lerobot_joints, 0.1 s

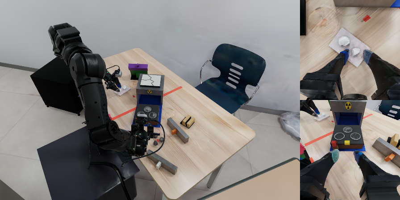R joints -17 52 -30 65 12 25 47, 193 -188 86, 59 72 -37, 77 -63 0, 35. L joints -1 -50 41 77 -35 -17 12, 241 199 29, 45 -39 -80, -64 -77 1, 33. Camera -124 -718 825, 41 61 -68, 83 -56 0
{"right_j1.pos": -17.3, "right_j2.pos": 51.7, "right_j3.pos": -30.4, "right_j4.pos": 65.4, "right_j5.pos": 12.3, "right_j6.pos": 24.6, "right_j7.pos": 47.0, "right_grip.pos": 38, "left_j1.pos": -1.3, "left_j2.pos": -50.4, "left_j3.pos": 41.1, "left_j4.pos": 77.5, "left_j5.pos": -34.6, "left_j6.pos": -17.2, "left_j7.pos": 11.9, "left_grip.pos": 36}

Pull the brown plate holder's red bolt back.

{"right_j1.pos": -17.3, "right_j2.pos": 51.7, "right_j3.pos": -30.4, "right_j4.pos": 65.4, "right_j5.pos": 12.3, "right_j6.pos": 24.6, "right_j7.pos": 47.0, "right_grip.pos": 39, "left_j1.pos": -1.2, "left_j2.pos": -50.5, "left_j3.pos": 41.2, "left_j4.pos": 77.9, "left_j5.pos": -34.2, "left_j6.pos": -16.8, "left_j7.pos": 12.1, "left_grip.pos": 36}
